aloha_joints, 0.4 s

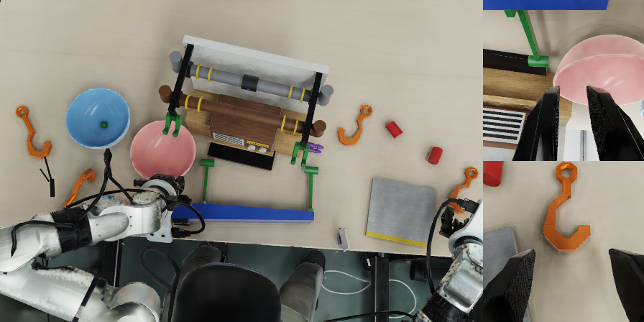R joints -7 -48 -35 5 28 64 19, 261 -422 39, 66 -23 -71, -32 -95 1, 57. L joints -120 93 -124 -46 38 -8 -48, 244 147 99, 50 -8 -86, -1 100 -10, 21. Camera 77 -5 940, 26 3 -97, 13 -99 0
[-2.091, 1.618, -2.170, -0.810, 0.670, -0.134, -0.830, 0.26, -0.128, -0.831, -0.611, 0.085, 0.483, 1.119, 0.331, 0.69]

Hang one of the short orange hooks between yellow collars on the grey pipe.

[-1.981, 1.487, -2.025, -0.909, 0.878, -0.146, -0.846, 0.26, -0.129, -0.832, -0.611, 0.085, 0.483, 1.119, 0.331, 0.68]
